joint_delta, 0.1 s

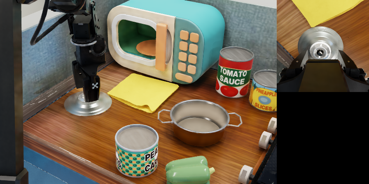R joints 30 22 5 -1 63 61, 316 185 37, 0 1 -100, -52 -86 -1, 52. Camera -135 -243 402, 70 49 -52, 57 -82 0

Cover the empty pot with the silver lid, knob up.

R500517510500479499501
